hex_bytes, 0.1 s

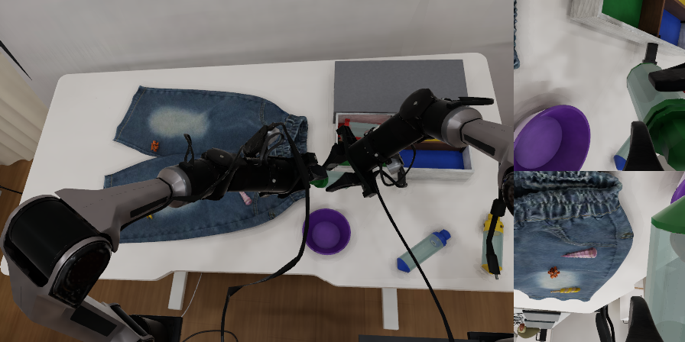R 46 710 306, -68 72 -16, 26 4 -96, 35. L 11 683 298, 69 69 22, 69 -72 12, 41. Camera 856, -13 90 42, 99 14 0

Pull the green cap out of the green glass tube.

800800800800800800FFF800800800800800800FFF
